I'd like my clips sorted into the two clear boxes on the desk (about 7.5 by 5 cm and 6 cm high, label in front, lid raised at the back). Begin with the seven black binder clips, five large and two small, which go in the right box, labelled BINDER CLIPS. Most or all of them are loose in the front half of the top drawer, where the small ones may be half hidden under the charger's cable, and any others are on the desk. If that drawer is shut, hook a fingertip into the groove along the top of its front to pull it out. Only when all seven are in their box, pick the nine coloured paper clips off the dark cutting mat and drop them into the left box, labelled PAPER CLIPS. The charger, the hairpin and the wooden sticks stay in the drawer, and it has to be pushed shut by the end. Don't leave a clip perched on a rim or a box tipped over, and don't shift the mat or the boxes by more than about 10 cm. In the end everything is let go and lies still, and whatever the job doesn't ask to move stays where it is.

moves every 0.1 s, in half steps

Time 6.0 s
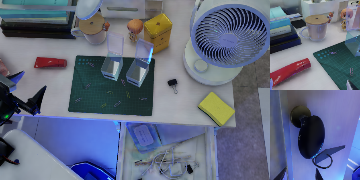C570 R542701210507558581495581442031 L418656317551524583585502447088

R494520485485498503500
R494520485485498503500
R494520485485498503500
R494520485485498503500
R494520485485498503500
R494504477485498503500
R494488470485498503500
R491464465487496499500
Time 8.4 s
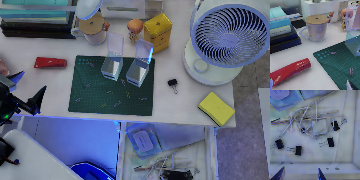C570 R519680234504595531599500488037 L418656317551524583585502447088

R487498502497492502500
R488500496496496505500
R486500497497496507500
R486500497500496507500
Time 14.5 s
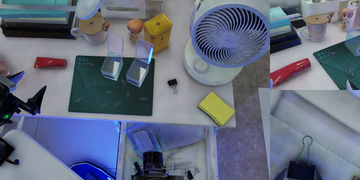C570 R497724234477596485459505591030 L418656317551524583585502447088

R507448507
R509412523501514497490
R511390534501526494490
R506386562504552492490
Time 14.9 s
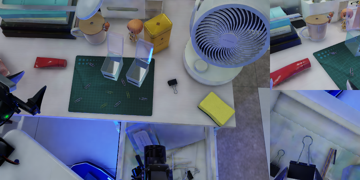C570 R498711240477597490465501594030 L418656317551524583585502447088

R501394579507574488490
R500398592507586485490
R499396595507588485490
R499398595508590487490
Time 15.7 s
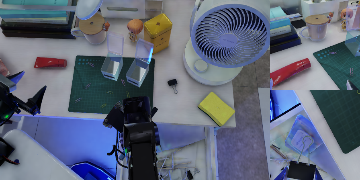C570 R496674278496598521561486578030 L418656317551524583585502447088

R501438601523588506490
R502448603528586510490
R501454604530586511490
R500456607533584513490
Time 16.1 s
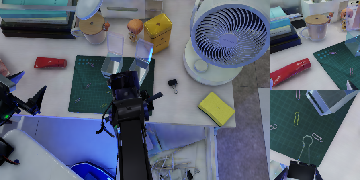C570 R495665301508593537594481529030 L418656317551524583585502447088

R501456608536584514490
R505458606538582513490
R505458603538582513490
R506480576528562510490
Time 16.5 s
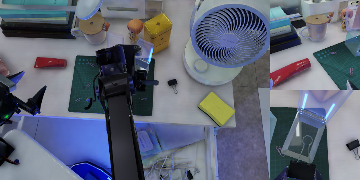C570 R494661321521585549597488479030 L418656317551524583585502447088

R507502549518542505490
R509502523510522500490
R510488510506512498490
R507476507508506497490
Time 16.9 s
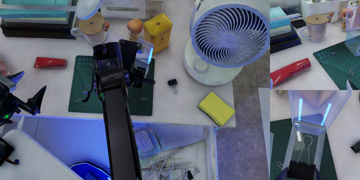C570 R494664325525584549594491467030 L418656317551524583585502447088

R508480504508504497490
R508482504505504497490
R507474507508504497490
R505478507506504498490
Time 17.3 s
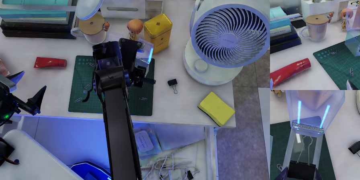C570 R495662325527583550593491465030 L418656317551524583585502447088

R503492501
R501494502
R500496500
hold
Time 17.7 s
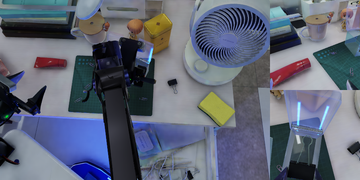C570 R495662325527582550593491465030 L418656317551524583585502447088

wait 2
R501514502
R502532506
R502540506
R501542504
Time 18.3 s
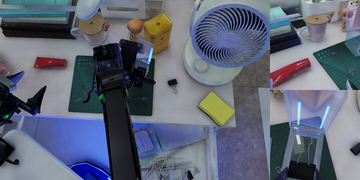C570 R495665325527582550593491464030 L418656317551524583585502447088

R501534502
R502520503
R501512504
R501512502
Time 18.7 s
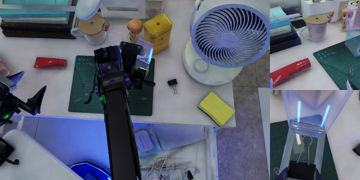C570 R495667326527582551593491465030 L418656317551524583585502447088

R501512502
R501512502
R501510502
R500506500
hold
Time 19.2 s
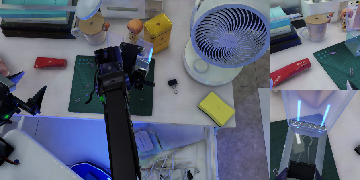C570 R495668326527582550593491465030 L418656317551524583585502447088

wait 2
R502500499500500500514
R500500500500500500508
R500498500500500500505
hold
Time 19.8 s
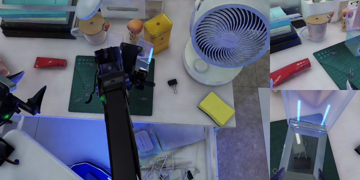C570 R495669326527582550593491465038 L418656317551524583585502447088

R498478494493490497500
R495460489488480493500
R498468472475458488505
R506484455463442484505
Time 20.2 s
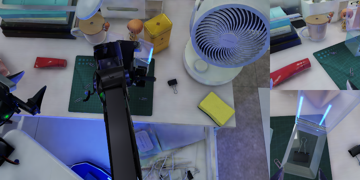C570 R495664323524585546597483481041 L418656317551524583585502447088

R530510419464438486506
R548528390469440490500
R555536385477440494500
R554538391479440495500
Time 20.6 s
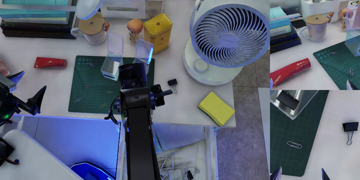C570 R505670301515593533595477521045 L418656317551524583585502447088

R552540392481438496505
R551544390481438496505
R556552394479436497505
R558558397480434499500
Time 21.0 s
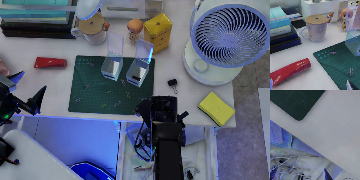C570 R517679279507597523580481556051 L418656317551524583585502447088

R561566402481432501500
R562568407483432504500
R564574413485430506500
R564578417484428509500
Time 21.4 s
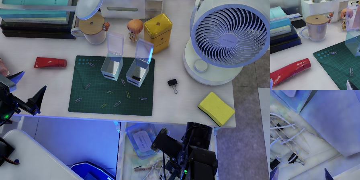C570 R532693261499599512553490584052 L418656317551524583585502447088

R564586417482428510500
R563588415482428510500
R540588438485428513500
R517588462487428516500
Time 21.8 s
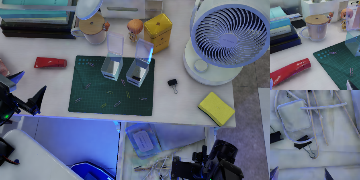C570 R544710247491600499514503599052 L418656317551524583585502447088

R499574484493452512500
R490558492498476508500
R488530496500492507500
R488512496499496506500
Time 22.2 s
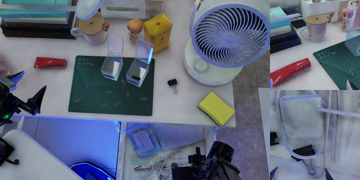C570 R545719246490599496499504600052 L418656317551524583585502447088

R488502496499498506500
R488502493497498507500
R487502492497500507500
R486502490497500507500
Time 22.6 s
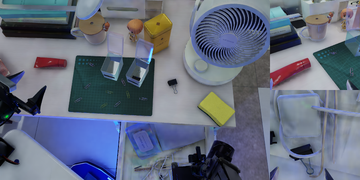C570 R545719247489599496498503600052 L418656317551524583585502447088

R489502491497500507500
R494500495
R496500498
hold
